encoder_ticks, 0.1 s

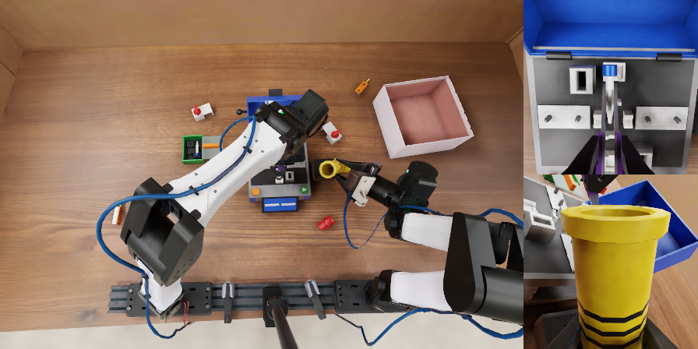R joints -12 92 16 46 -62 -65, 302 -165 94, 59 77 -24, 72 -37 59, 34. L joints -43 115 96 -61 -10 -44, 330 -16 120, 24 0 -97, 4 -100 1, 15. Camera 63 31 787, 31 -1 -95, -1 -100 0
1911,3100,2225,2573,1346,1305,34,1557,3351,3138,1349,1939,1547,15

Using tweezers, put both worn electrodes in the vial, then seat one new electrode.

1911,3100,2225,2573,1346,1305,22,1551,3352,3142,1342,1934,1545,12
